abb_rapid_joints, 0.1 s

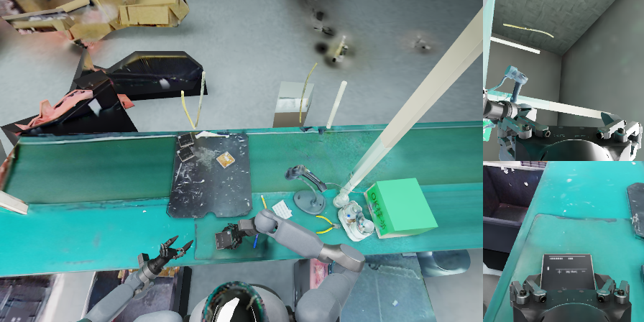R joints -24 52 -34 100 14 -29 -48, 352 58 13, -6 67 -74, 100 9 0, 80. L joints 75 -15 10 -99 -127 32 73, 327 204 226, 50 -78 37, 2 44 90, 102. Camera 67 -23 1329, 48 -3 -88, -8 -100 -1
T_ROB_R: MoveAbsJ [-23.6,51.9,-34.4,100.4,13.9,-28.7,-48.1], vmax, fine, tool0;
T_ROB_R: g_MoveTo 80.2;
T_ROB_L: MoveAbsJ [74.8,-15.0,10.1,-98.7,-127.2,32.4,72.9], vmax, fine, tool0;
T_ROB_L: g_MoveTo 101.8;

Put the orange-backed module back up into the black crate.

T_ROB_R: MoveAbsJ [-23.4,51.9,-34.2,100.5,13.9,-28.9,-48.3], vmax, fine, tool0;
T_ROB_R: g_MoveTo 68.5;
T_ROB_L: g_MoveTo 102.6;
